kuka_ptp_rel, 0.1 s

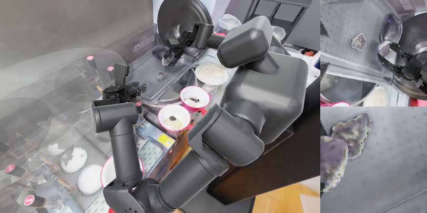R joints -35 -60 31 -120 3 61 57, 542 -300 347, 49 19 -85, 83 -40 39, 57. L joints -26 44 -8 -130 36 60 -54, 433 81 461, 24 -87 -43, -96 -27 2, 33. Camera 35 453 951, 38 -51 -77, -80 -60 0

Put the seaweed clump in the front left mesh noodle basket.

R: PTP_REL {A1 5.82, A2 1.95, A3 -1.84, A4 -4.81, A5 2.95, A6 -1.13, A7 -6.33}
R: GRIP(54.2)
L: PTP_REL {A1 -0.81, A2 -1.56, A3 -2.11, A4 1.50, A5 -1.01, A6 -1.19, A7 0.40}
L: GRIP(34.0)
